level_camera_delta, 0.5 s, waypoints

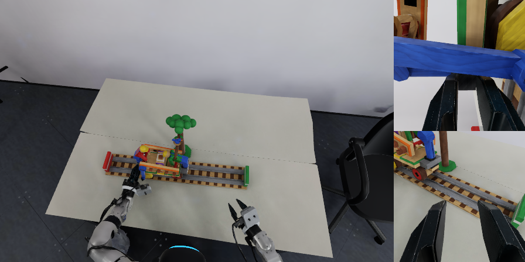R 150 908 207, -46 27 85, 88 0 48, 30. L -240 1000 380, 22 0 98, 0 100 0, 16. Camera 1073, 1 87 49, 100 -1 0

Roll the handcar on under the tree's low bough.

R500500500500500500499 L519500498500504499498
